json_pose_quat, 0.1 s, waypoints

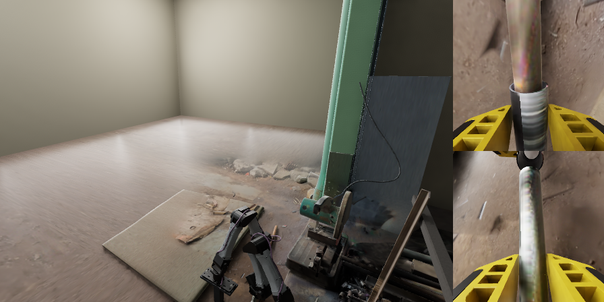R 160 35 42, 65 38 -66, 27 -93 -26, 27. L 326 81 51, 9 -21 -97, 27 -94 23, 35. Camera -830 -450 1262, 77 55 -31, 58 -81 0
{"right": {"position": [0.160, 0.035, 0.042], "rotation": [0.176, -0.909, -0.077, -0.370], "gripper": 0.027}, "left": {"position": [0.326, 0.081, 0.051], "rotation": [0.113, 0.983, 0.139, 0.030], "gripper": 0.035}}

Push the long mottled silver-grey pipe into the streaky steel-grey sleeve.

{"right": {"position": [0.161, 0.033, 0.042], "rotation": [0.168, -0.909, -0.078, -0.373], "gripper": 0.012}, "left": {"position": [0.330, 0.082, 0.052], "rotation": [0.111, 0.983, 0.141, 0.039], "gripper": 0.021}}
